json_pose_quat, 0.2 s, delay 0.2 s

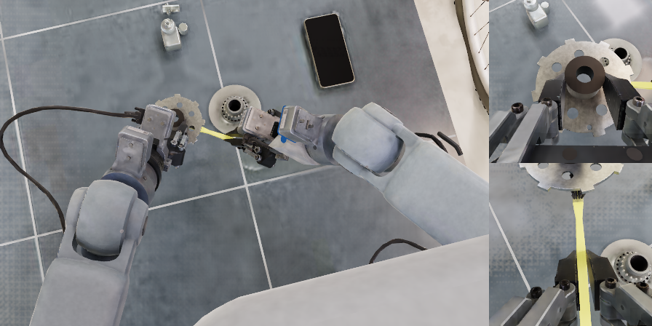R 383 2 106, 34 60 -72, 88 -48 2, 9. L 422 85 151, 58 -34 -74, -51 -86 0, 31. Camera 111 40 1196, 20 -5 -98, -23 -97 0
{"right": {"position": [0.383, 0.002, 0.106], "rotation": [0.184, -0.795, -0.476, -0.327], "gripper": 0.009}, "left": {"position": [0.422, 0.085, 0.151], "rotation": [0.095, 0.900, -0.244, 0.348], "gripper": 0.031}}

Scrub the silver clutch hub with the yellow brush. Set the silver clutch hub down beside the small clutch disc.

{"right": {"position": [0.368, 0.011, 0.108], "rotation": [0.207, -0.791, -0.482, -0.315], "gripper": 0.000}, "left": {"gripper": 0.000}}
